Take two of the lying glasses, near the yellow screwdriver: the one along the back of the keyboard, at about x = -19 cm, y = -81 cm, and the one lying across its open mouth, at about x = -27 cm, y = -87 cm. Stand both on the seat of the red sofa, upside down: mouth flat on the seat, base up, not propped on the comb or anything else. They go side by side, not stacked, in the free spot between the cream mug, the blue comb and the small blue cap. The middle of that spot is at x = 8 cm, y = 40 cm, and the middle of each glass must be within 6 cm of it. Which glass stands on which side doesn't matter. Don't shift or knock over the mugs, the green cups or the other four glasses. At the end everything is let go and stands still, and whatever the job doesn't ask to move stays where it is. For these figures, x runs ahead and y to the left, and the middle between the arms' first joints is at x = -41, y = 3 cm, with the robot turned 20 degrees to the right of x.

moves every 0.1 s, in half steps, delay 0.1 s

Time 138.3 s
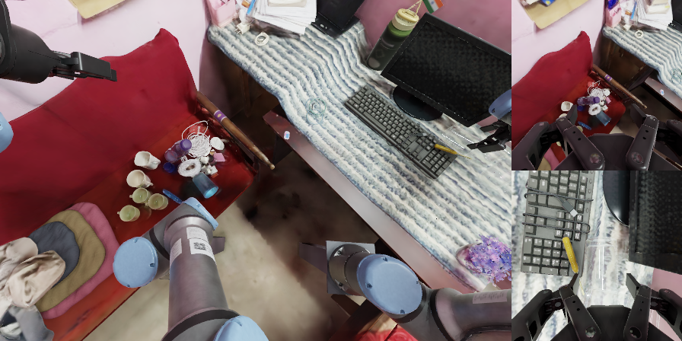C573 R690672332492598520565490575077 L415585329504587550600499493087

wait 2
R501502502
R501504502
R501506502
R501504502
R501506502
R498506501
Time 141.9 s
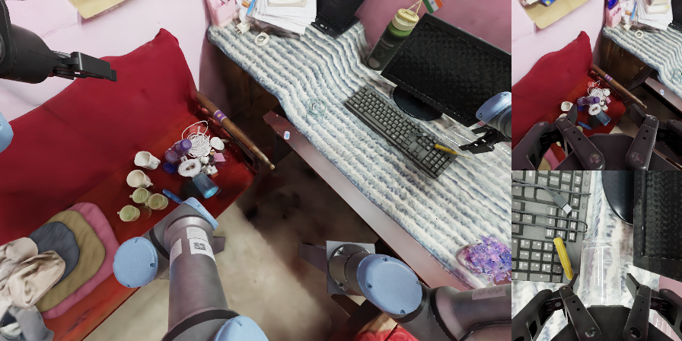C573 R690679334493598520566489574077 L415585329504587550600499493087

R497506499
R499506498
R500506500
R500506500
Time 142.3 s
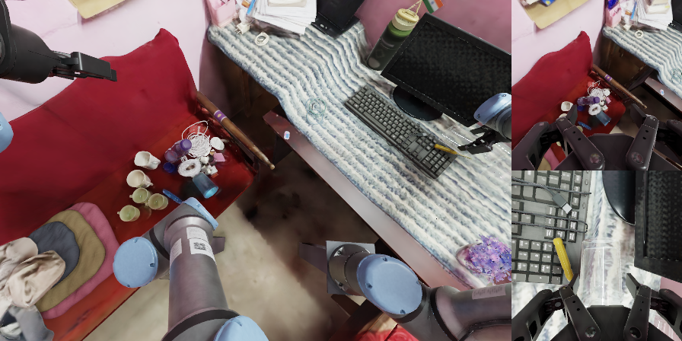C573 R690680334493598520566489574077 L415585329504587550600499493087

R498506501
R498506501
R498508501
R500506500
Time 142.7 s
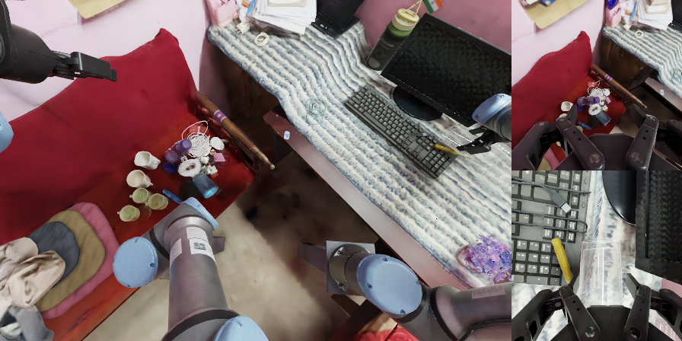C573 R690681334493598520566489574077 L415585329504587550600499493087

R500506500
R500506500
R500506500
R498506501
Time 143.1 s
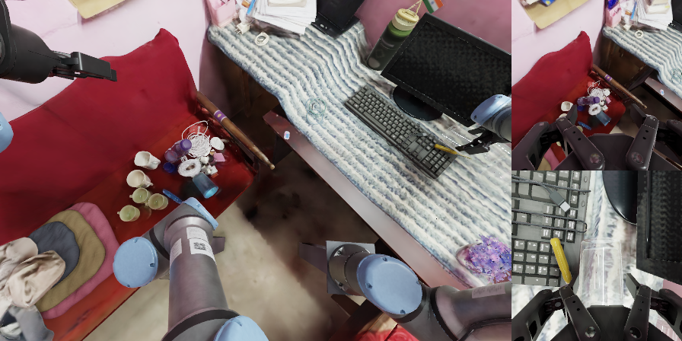C573 R690682334493598520566489574077 L415585329504587550600499493087

R498506501
R498506501
R499506498
R499506498
